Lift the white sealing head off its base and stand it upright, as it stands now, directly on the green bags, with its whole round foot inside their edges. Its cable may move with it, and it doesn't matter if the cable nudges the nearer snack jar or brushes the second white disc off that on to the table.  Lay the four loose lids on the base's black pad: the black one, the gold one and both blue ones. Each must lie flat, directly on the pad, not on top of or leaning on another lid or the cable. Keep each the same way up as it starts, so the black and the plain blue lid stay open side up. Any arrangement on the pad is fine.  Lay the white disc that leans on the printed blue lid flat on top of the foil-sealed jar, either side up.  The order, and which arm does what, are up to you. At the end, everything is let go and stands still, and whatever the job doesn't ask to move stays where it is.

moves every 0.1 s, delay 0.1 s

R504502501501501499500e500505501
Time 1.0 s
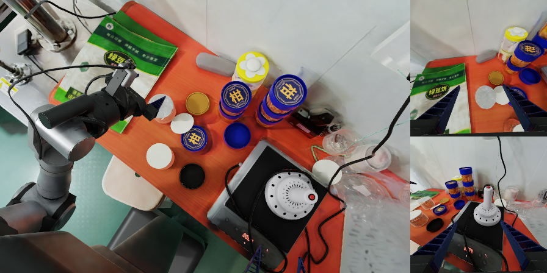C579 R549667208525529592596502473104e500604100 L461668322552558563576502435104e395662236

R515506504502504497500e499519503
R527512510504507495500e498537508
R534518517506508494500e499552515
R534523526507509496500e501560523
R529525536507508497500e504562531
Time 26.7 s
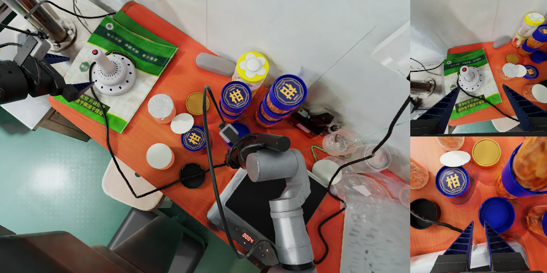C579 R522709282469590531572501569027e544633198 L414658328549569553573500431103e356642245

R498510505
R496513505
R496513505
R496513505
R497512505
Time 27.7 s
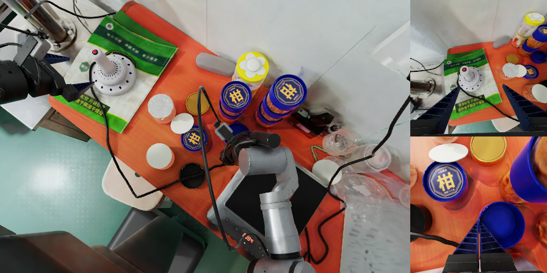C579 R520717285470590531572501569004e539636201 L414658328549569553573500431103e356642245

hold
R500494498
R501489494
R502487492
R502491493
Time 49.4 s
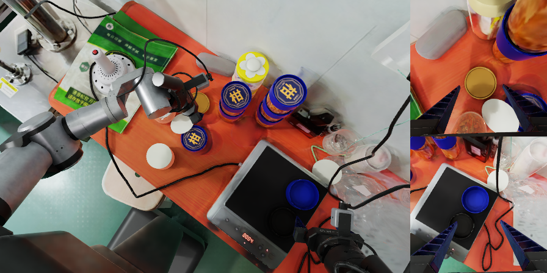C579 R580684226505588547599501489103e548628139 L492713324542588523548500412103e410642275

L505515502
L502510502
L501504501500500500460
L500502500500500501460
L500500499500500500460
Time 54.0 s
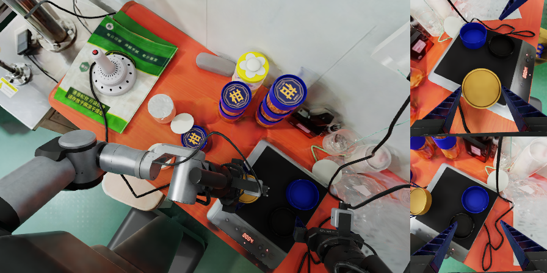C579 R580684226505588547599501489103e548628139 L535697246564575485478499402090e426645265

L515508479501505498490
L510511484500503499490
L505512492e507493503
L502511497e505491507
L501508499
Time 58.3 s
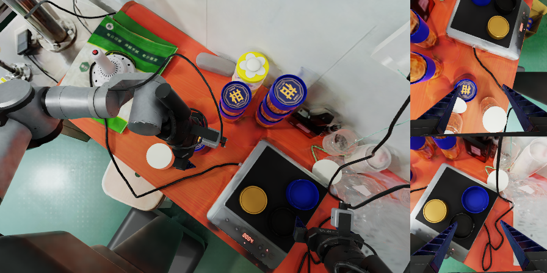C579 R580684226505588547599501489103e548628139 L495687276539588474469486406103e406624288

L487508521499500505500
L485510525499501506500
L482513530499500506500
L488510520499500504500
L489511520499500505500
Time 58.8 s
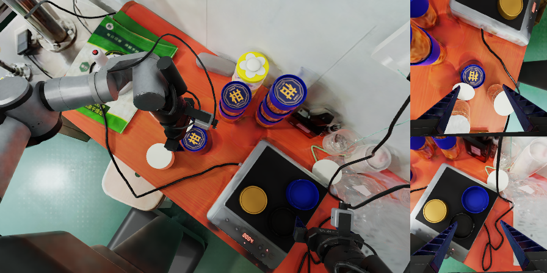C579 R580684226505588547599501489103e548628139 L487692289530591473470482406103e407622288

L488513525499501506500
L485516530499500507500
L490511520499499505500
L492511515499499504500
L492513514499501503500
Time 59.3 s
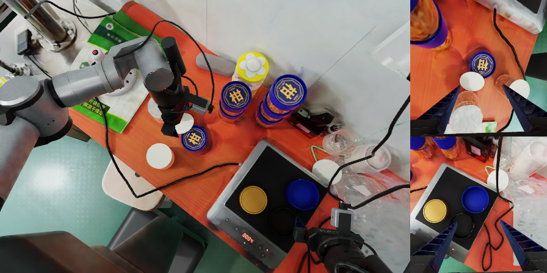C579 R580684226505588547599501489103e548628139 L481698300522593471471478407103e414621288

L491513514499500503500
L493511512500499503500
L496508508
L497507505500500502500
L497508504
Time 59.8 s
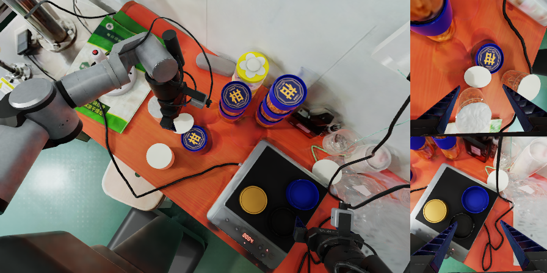C579 R580684226505588547599501489103e548628139 L479703305518594470472476407103e419620287

L497507504
L497507504
L498506503
L498507503500501501500
L498506503e511500496
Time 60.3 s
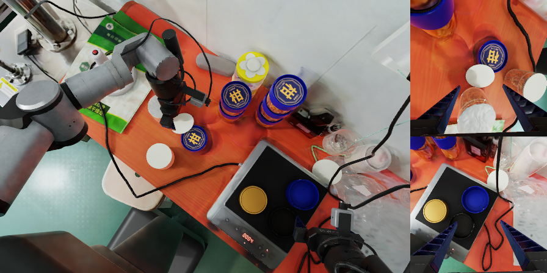C579 R580684226505588547599501489103e548628139 L478706307517594469472475407103e422621286

L499503502
hold
hold
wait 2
L501511495
L501521491
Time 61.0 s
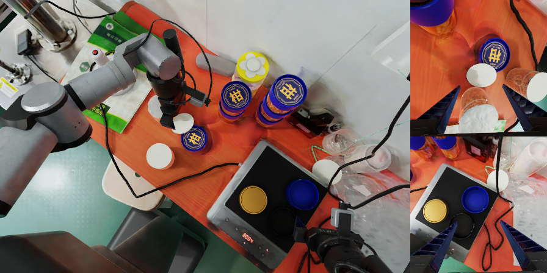C579 R580684226505588547599500489103e548628139 L478707307517594470471475407103e425621285

L500524490
L500521493
L501514496
L499510497
L498505499500499501494
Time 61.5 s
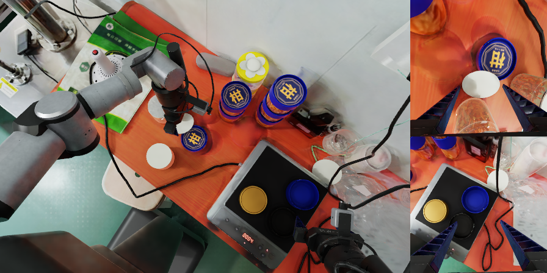C579 R580684226505588547599500489103e548628139 L479716304517594469471475408103e428624281

L499502500500500501494
L498502500500500501488
L499501500500500500488
L499501500500500500488
L498501500500500500488
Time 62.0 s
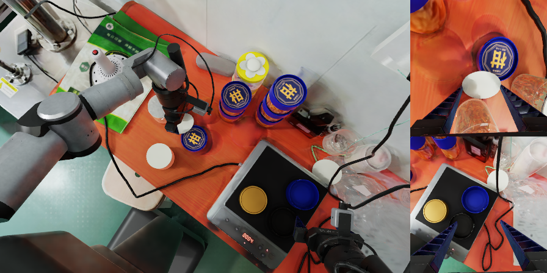C579 R580684226505588547599500489103e548628139 L479717304516594469471475408089e429625281

L499501500500500500488
L499501500500500501494
L499501500500500501494
L504478496500500500494
L509456493500500500504
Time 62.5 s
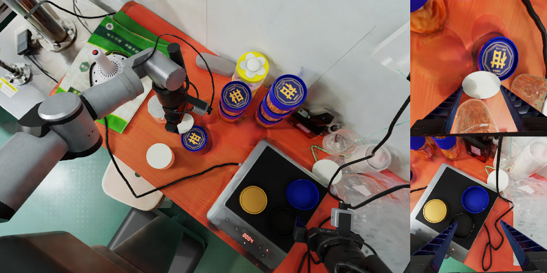C579 R580684226505588547599500489103e548628139 L479715304516594469472474407088e429624281

L513446491
L516445489
L509468495
L504491499
L498501500
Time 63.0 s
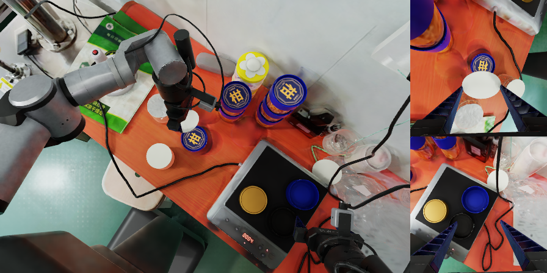C579 R580684226505588547599501489103e548628139 L484694300516594469471475408088e421617287

L498501500
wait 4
L493496504503500503500
L488492508507500505500
L481490514511502507500
L475491517513503509500
L472498520514502510500
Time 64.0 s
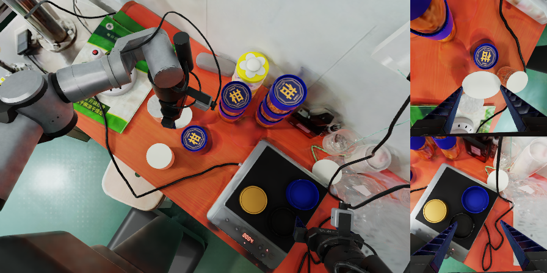C579 R580684226505588547599500489103e548628139 L477691305508598480473483405088e418615289

L472504520514502510500
L481504512509501507500
L485507509506501505500
L482511512507501505500
L484513510504500504500
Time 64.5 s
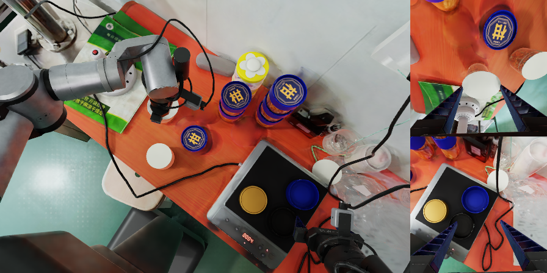C579 R580684226505588547599500489103e548628139 L466693313494600500472498404088e414613290

L490514505e497500501
L495512504e498499501
L495508504
L498503503501500500516
L499501501501500500516
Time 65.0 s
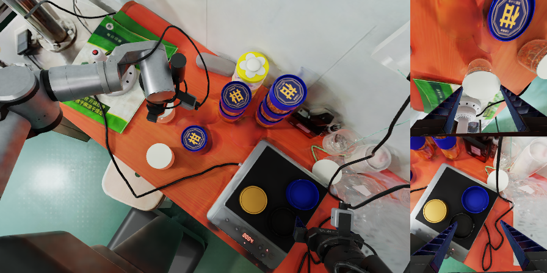C579 R580684226505588547599500489103e548628139 L462699316491600502472499404090e412614291

L500501500500500500511
hold
hold
hold
hold
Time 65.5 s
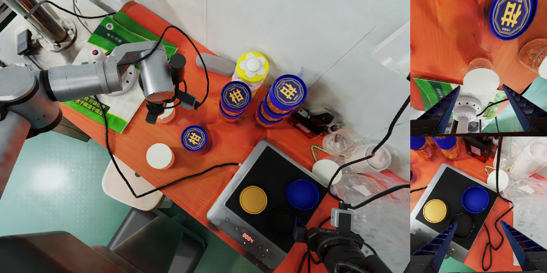C579 R580684226505588547599500489103e548628139 L461699316491600502472500404103e411614291

L500495500500497498500
L500490500501494496500
L501482501501490492500
L502478499500488490500
L498477499501487490500
L497478497501487490500
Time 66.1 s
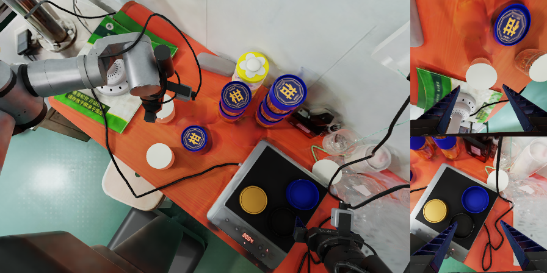C579 R580684226505588547599500489103e548628139 L461692316502600503489503401103e403611292

L493480495500487489500
L490480494500486489500
L487481493501486490500
L489481492501487490500
L488482492501487490500
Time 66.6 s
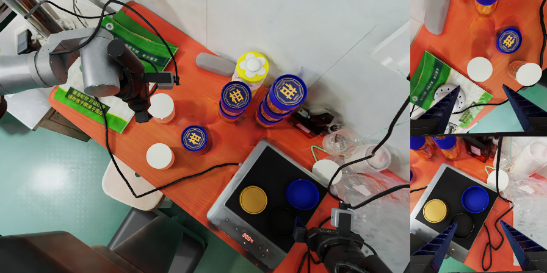C579 R580684226505588547599500489103e548628139 L456681314520598507516503401103e384606291

L488482493501487490500
L490485494500490492500
L492488495500493494500
L496493497500496497500
L499498499
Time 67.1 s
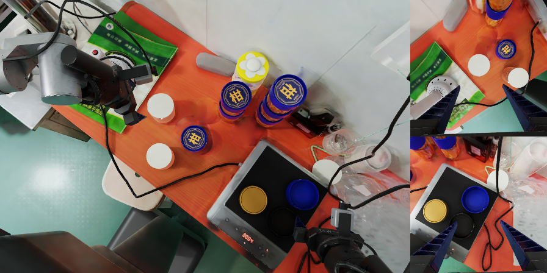C579 R580684226505588547599500489103e548628139 L451674311532594512535500406103e370600286

hold
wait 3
R498502503e501501502
R490506512501497502500e501505508
R479511525502494505500e502510517
R467517538503492507500e502514526
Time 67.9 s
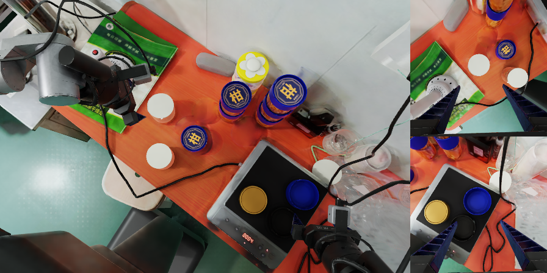C579 R578686229502588548600502492103e548630142 L451674311532594512535500407103e369600286

R456519548503489507500e502515533
R446519555503486507500e502515541
R437517560503483507500e501514547
R429516560503481505500e499511553
R424513558502479503500e497507556
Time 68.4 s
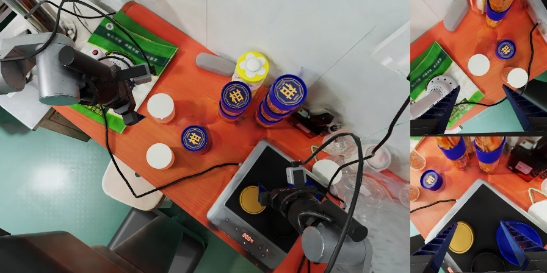C579 R551695256479584550598514516103e549636161 L451674311532594512536500407103e369600286

R422510552501477501500e494502559
R424507545501476498500e492497559
R429507536500477495500e490492555
R438507529500478493500e489489552
R448506522501479492500e488487546
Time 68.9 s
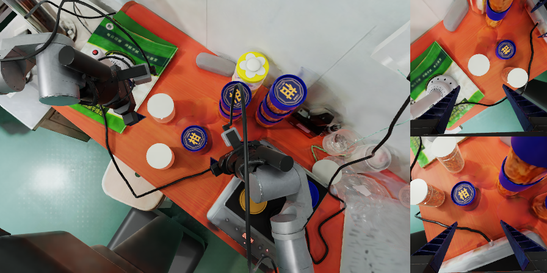C579 R513700280463584539583512554103e546636189 L451674311532594512536500407103e369600286

R460506516501482491500e488486538
R470506511500486492500e489487531
R480504508500490493500e491490523
R490503504500494495500e494494513
R496501502500497498500e498498505
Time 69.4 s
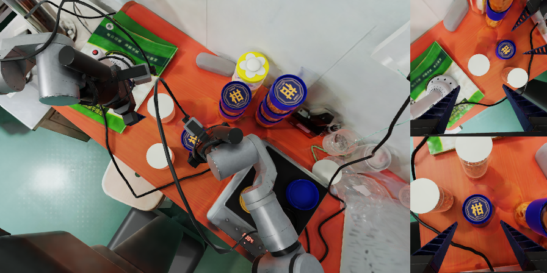C579 R496702286465589530567501574103e540630206 L451674311532594512536500407103e369600286

hold
hold
hold
hold
hold
hold
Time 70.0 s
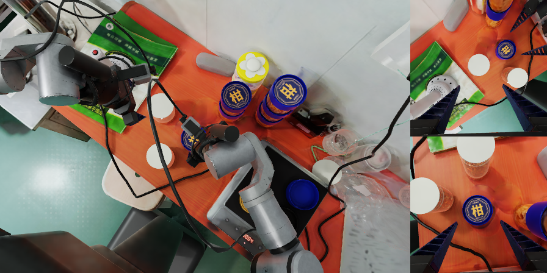C579 R495703287466589530566500575103e539630207 L451674311532594512536500407103e369600286

hold
R498506501
R495511502
R494514503
R495515502
R496514501
R496514502
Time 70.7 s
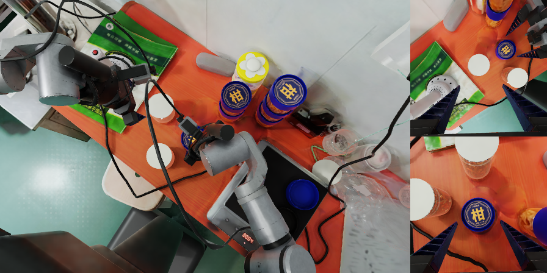C579 R493708288466589530566500575103e536632209 L451674311532594512536500407103e369600286

R496514503
R496515503
R496515503
R496515502
R496515502
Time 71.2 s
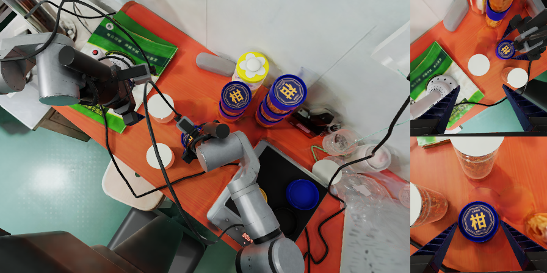C579 R490714291466589530566500575103e532634211 L451674311532594512536500407103e369600286

R497511501
R499506500500500500460
R501502500500500500460
R500502499500501500460
R501502499500501500460
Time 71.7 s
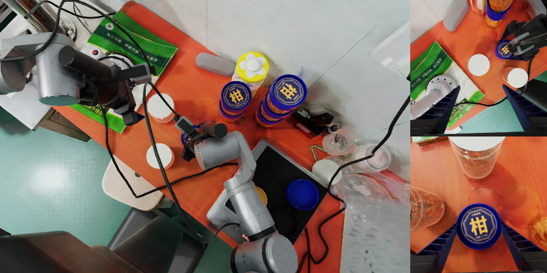C579 R489717291466589530566500575094e530635212 L451674311532594512536500407103e369600286

R501502499500500500460
R502496498
R504491497
R504487497
R504485498
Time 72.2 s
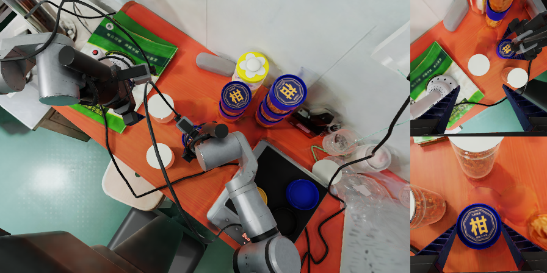C579 R490715291466589530566500575094e531634211 L451674311532594512536500407103e369600286

R504484499
R504485499
R503487499
R503487499
R504486499
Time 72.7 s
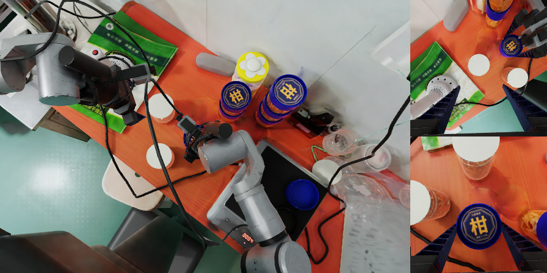C579 R492708290466589530566501575094e535632210 L451674311532594512536500407103e369600286

R504485499
R504485499
R504485498
R505485498
R504487499
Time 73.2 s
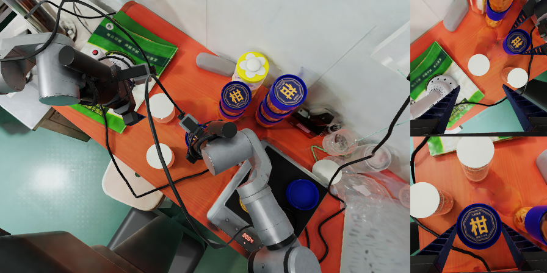C579 R494701289466589530566501575094e538629209 L451674311532594512536500407103e369600286

R502493500
R500498500
hold
hold
R513501497500502501490e506501492
R548504487499509503490e519504472
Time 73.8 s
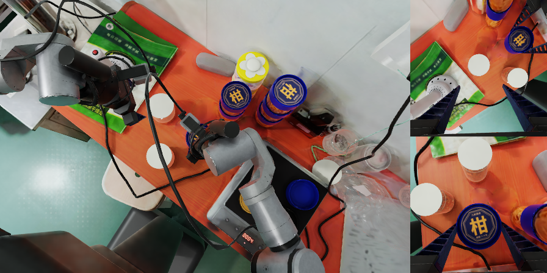C579 R496699288465589530566501575094e541628206 L451674311532594512536500407103e369600286

R591508471499517504490e532505447
R619509453500521502490e537501429
R622504441500520499490e532494426
R602498441500516497490e522489437
R564495459500510497490e512490459
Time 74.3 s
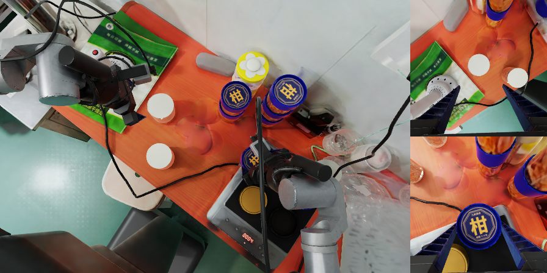C579 R546701268474588539585502553094e554628181 L451674311532594512536500407103e369600286

R524497483500504498490e504495484
R503499498
hold
hold
hold
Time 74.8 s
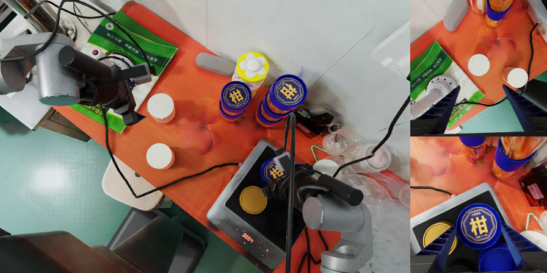C579 R557700261478589540588500548094e557626172 L451674311532594512536500407103e369600286

R500507499
R500512499
R500516498
R500512499
R500506499499500501514
R500502499500500500510
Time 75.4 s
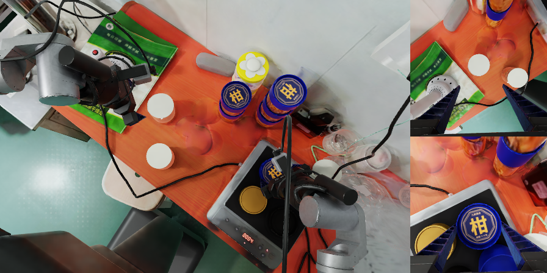C579 R557704261478589540588500548094e556627172 L451674311532594512536500407103e369600286

R500502499500500500508
hold
hold
hold
R500494499
R500488499
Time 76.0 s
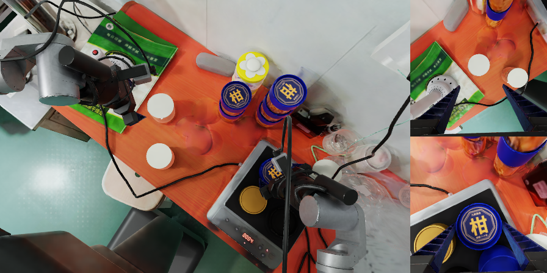C579 R557705261478589540588500548103e556627172 L451674311532594512536500407103e369600286

R501484500
R500484502
R500488502
R500487501
R500485500
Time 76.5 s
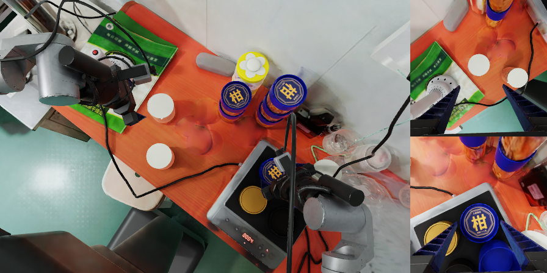C579 R557698260478589540588501548103e558625171 L451674311532594512536500407103e369600286

R500483502
R500484501
R500484501
R500484501
R500483501
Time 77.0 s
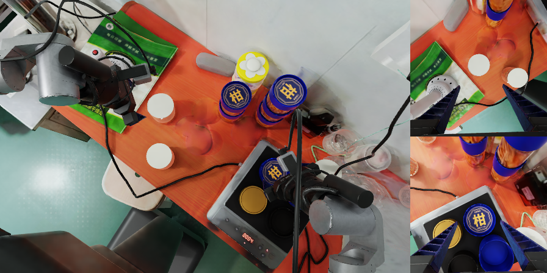C579 R557691260478589540588501548103e559622171 L451674311532594512536500407103e369600286

R500485501
R500492501
R500497501
hold
hold
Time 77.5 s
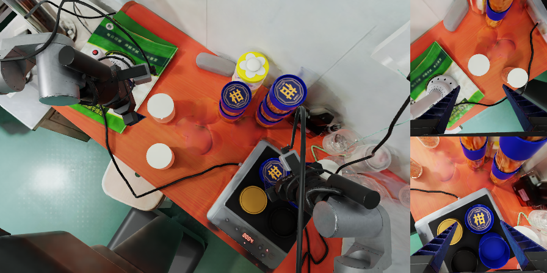C579 R557687261478589540588500548103e560620171 L451674311532594512536500407103e369600286

hold
hold
hold
hold
hold
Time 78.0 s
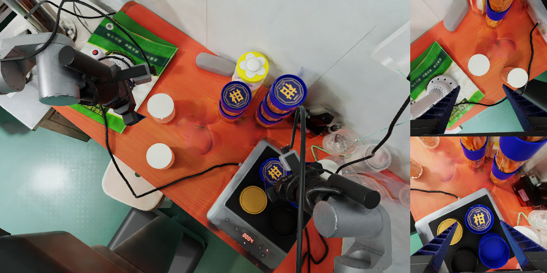C579 R557687261478589540588500548103e560620171 L451674311532594512536500407103e369600286

hold
hold
hold
hold
hold
